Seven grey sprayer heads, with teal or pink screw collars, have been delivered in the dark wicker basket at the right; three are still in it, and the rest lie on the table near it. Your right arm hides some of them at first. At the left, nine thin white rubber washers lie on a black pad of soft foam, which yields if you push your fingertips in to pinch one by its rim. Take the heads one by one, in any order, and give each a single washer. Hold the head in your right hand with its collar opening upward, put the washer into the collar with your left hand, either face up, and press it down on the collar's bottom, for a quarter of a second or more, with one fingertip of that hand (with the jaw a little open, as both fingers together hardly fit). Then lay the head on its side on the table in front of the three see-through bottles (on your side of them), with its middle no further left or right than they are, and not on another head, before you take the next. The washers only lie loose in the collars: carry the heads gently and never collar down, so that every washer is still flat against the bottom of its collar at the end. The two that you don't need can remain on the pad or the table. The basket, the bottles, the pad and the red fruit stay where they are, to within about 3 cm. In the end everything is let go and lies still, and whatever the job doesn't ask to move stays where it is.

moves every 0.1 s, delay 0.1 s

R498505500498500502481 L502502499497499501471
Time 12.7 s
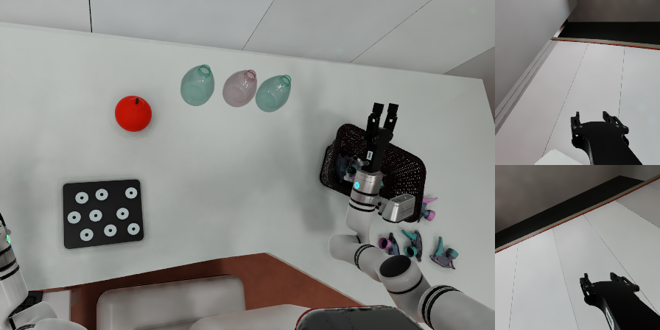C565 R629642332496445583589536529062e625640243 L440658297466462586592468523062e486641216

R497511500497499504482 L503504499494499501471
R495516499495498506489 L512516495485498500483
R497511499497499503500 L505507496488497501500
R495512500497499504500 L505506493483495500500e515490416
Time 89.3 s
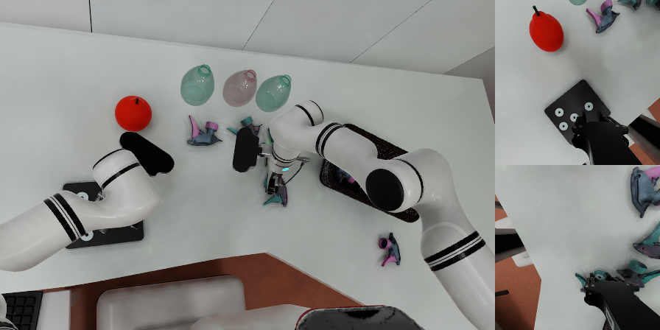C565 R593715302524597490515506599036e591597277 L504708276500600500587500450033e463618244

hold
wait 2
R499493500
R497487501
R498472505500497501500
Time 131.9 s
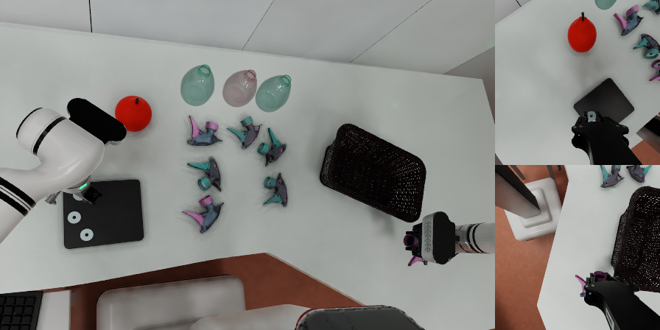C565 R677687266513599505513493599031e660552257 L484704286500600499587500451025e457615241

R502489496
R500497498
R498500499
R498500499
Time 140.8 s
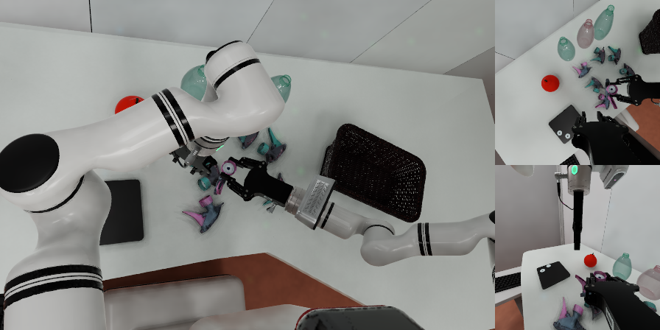C565 R554683303423544546545487588031e653606265 L523671295500600500586500450032e481599266

R507512506496496477490 L432514482
R506509510498494476490 L440512484
R504505513500492475490 L447511486
R502504513501490475490 L465508490e477507477
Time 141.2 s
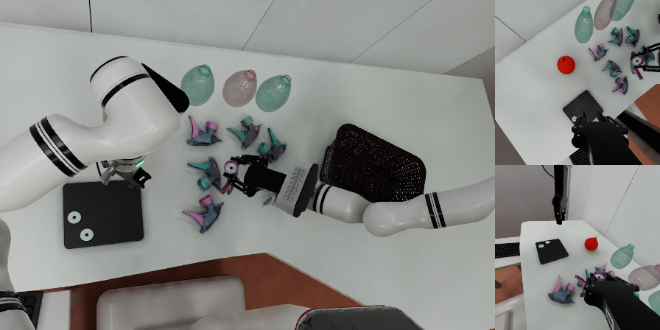C565 R559689305441572538531477592031e638588278 L498676288500600500586500450032e462603255

R500504511500488476490 L478504494e488506485
R500506510499486476490 L491501498
R500506510499485477490e417462491 L496500500
R499506507499482477490e425477484
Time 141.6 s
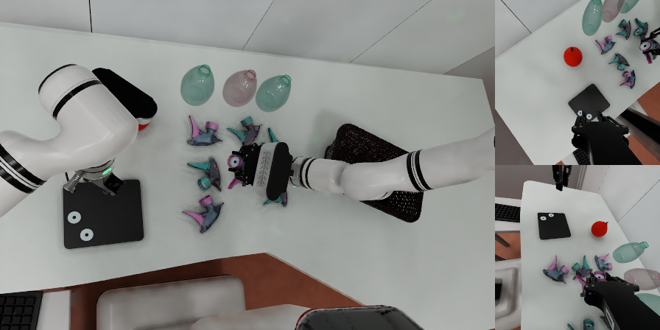C565 R562693309465589528507473596031e609570282 L493678286500600499587499451032e457604250

R499507506499477476490
R501510505497478478490
R503513505496476478490
R505518503495476479490
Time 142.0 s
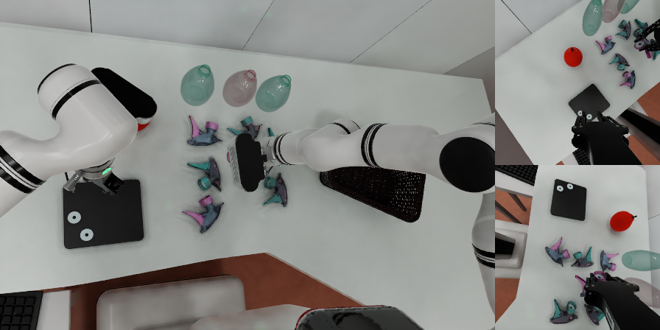C565 R562697313489598517466480592031e589570277 L493677286500600499587499451032e457604250

R506522502494477481490e491544500
R507531499495486487490e500549502
R510537499497494493490
R505532493497497497490
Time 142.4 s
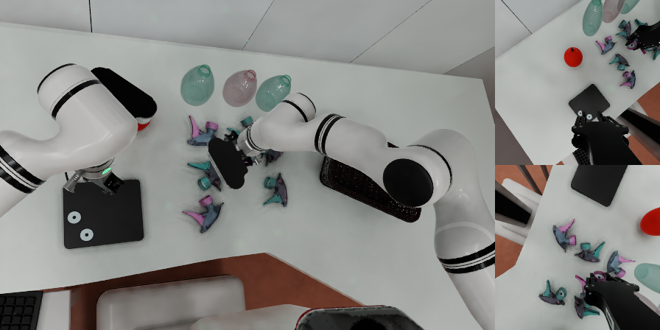C565 R563707315504599512443493582031e584585276 L493677287500600500587499451032e457604250

R502523494
R502515498
R503512499
R503507499
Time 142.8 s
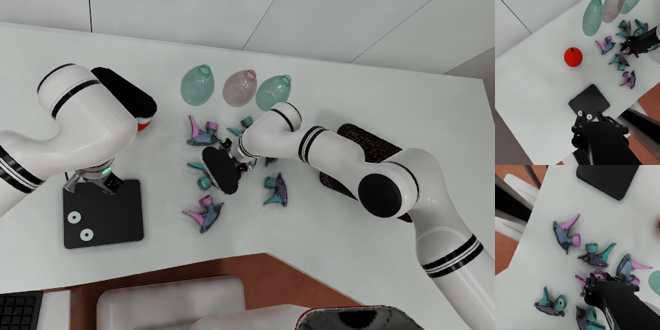C565 R563714314504599510443494582031e585594274 L493677287500600500587499451032e457604250

R503502498
hold
R502500501
R501500502
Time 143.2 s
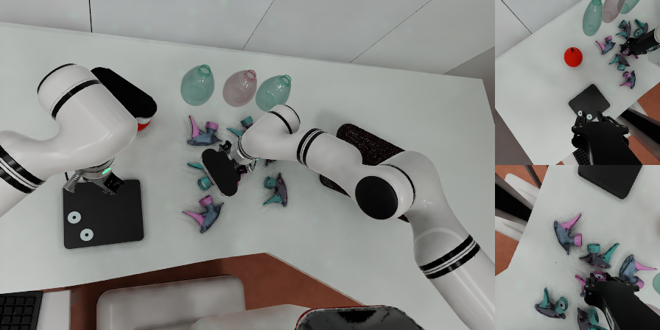C565 R563715313504599510442494582031e585596274 L493677287500600500587499451032e457604250

R501500502
hold
hold
hold
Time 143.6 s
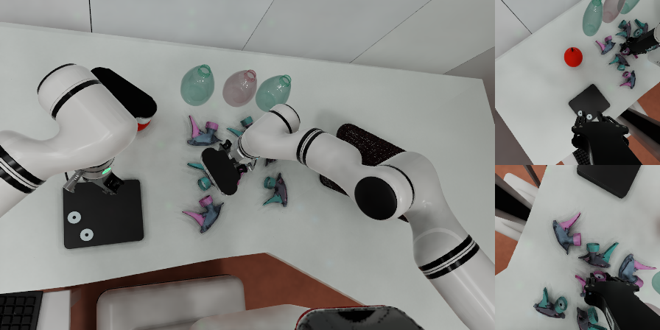C565 R564715313504599510443494582031e585596274 L493677287500600500587499451032e457604250

hold
R501500500500500500514
R500500500500500500510
R500500500500500500508
hold
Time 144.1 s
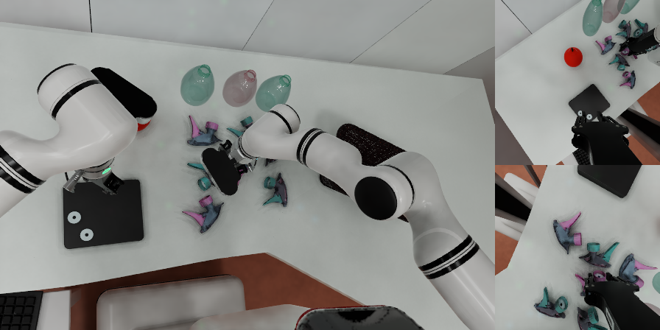C565 R564715313505599510443494582040e585596274 L493677287500600500587499451032e457604250

hold
hold
R500492499
R500485498
R503468500
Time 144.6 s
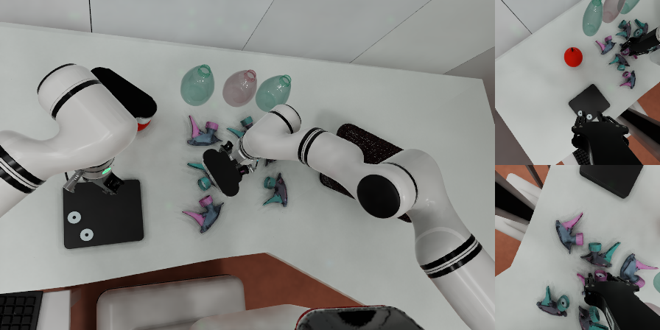C565 R565713312505599509442495582040e585589275 L493677287500600500587499451032e457604250

R509455499
R522444500
R533440499
R547447497501501501500
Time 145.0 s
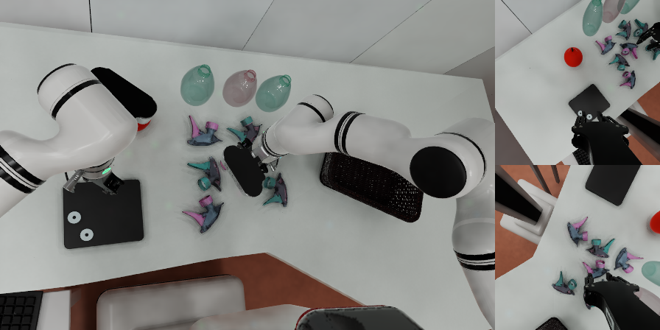C565 R572696309505599508442496581040e589571277 L493677287500600500587499451032e457604250

R554456496500501502500
R562471491498501502500e559465500
R566482490498502503500
R570490487497502503500
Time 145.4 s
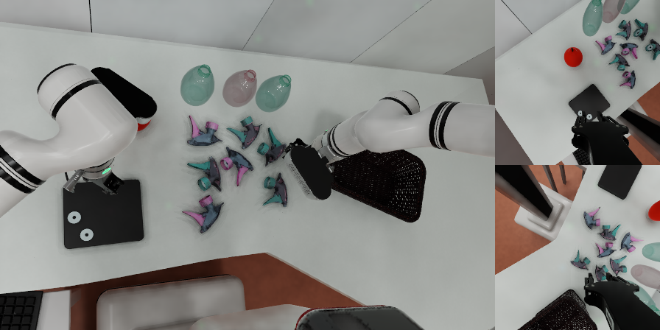C565 R600681304503600506441497581040e612552276 L493677287500600500587499451032e457604250

R570492487497502503500
R563494488497503502500
R557495488497503501500
R537496492498502502500
